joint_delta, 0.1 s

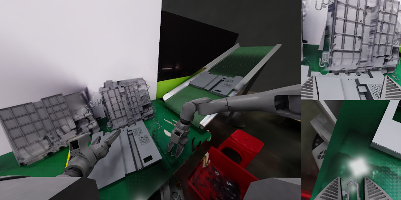R joints 23 -60 -120 -118 8 -2 63, 183 -133 18, -24 20 -95, 64 77 0, 40. L joints 141 -18 -10 -166 -18 32 -10, 212 260 169, 92 0 -39, 14 -94 32, 119. Base. Camera -119 24 603, 87 -1 -50, 0 -100 2

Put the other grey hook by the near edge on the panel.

R517510482507505507490496 B500500500
